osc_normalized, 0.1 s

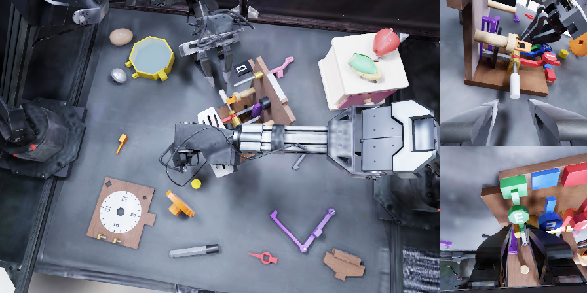R 42 -30 45, 23 -42 -88, 91 40 4, 17. L 199 37 53, -80 -37 -47, -53 81 26, 33. Camera -128 -18 718, 23 4 -97, 13 -99 -1

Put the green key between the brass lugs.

[0.000, 0.000, 0.000, 0.000, 0.000, 0.000, 0.32, 0.000, 0.000, 0.000, 0.000, 0.000, 0.000, -0.03]
